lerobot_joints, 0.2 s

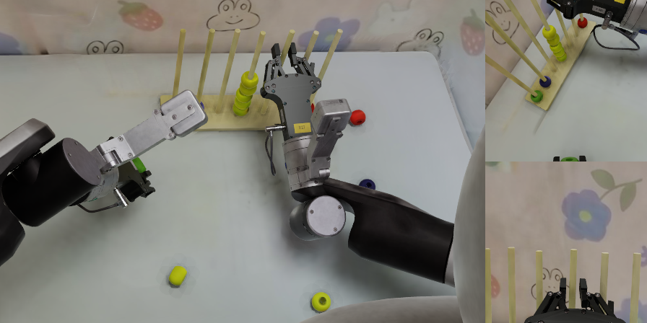R joints 38 18 -82 -69 27 -34 -60, 560 -27 169, 95 13 30, 14 -99 0, 18. L joints -23 66 46 -119 -33 45 -15, 407 194 95, 50 -35 -79, -81 -53 -27, 26. Camera 0 204 860, 47 -19 -86, -9 -98 16
{"right_j1.pos": 38.0, "right_j2.pos": 18.3, "right_j3.pos": -81.7, "right_j4.pos": -69.1, "right_j5.pos": 27.3, "right_j6.pos": -34.2, "right_j7.pos": -60.2, "right_grip.pos": 25, "left_j1.pos": -23.4, "left_j2.pos": 66.3, "left_j3.pos": 45.9, "left_j4.pos": -118.6, "left_j5.pos": -33.0, "left_j6.pos": 44.6, "left_j7.pos": -14.5, "left_grip.pos": 37}

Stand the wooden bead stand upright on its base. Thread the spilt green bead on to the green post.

{"right_j1.pos": 37.1, "right_j2.pos": 18.9, "right_j3.pos": -82.0, "right_j4.pos": -70.5, "right_j5.pos": 26.3, "right_j6.pos": -34.0, "right_j7.pos": -61.2, "right_grip.pos": 31, "left_j1.pos": -21.9, "left_j2.pos": 66.4, "left_j3.pos": 45.0, "left_j4.pos": -119.5, "left_j5.pos": -33.4, "left_j6.pos": 42.9, "left_j7.pos": -11.6, "left_grip.pos": 28}
